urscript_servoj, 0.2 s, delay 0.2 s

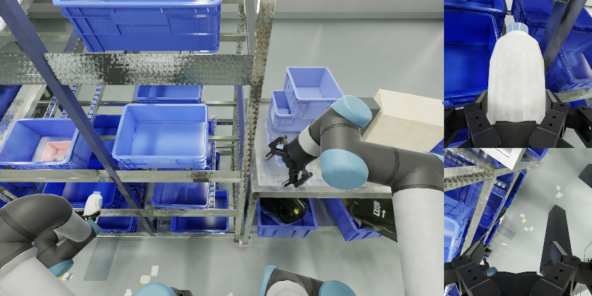R joints -196 -121 111 -82 -67 44, 326 -105 387, 13 37 -92, -84 -46 -30, 85. L joints -126 -28 103 -184 -147 54, 418 710 -92, 79 -34 -51, -28 -94 21, 68. Camera -74 65 946, 66 0 -75, 0 -100 0
servoj([-3.4171, -2.1081, 1.9423, -1.4255, -1.1747, 0.7607]) # right
rq_move(0) # right
servoj([-2.1923, -0.4807, 1.7897, -3.2147, -2.5724, 0.9361]) # left
rq_move(51) # left

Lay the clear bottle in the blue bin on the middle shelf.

servoj([-2.1249, -0.2151, 1.4102, -3.5762, -2.5071, 0.5915]) # left
rq_move(171) # left
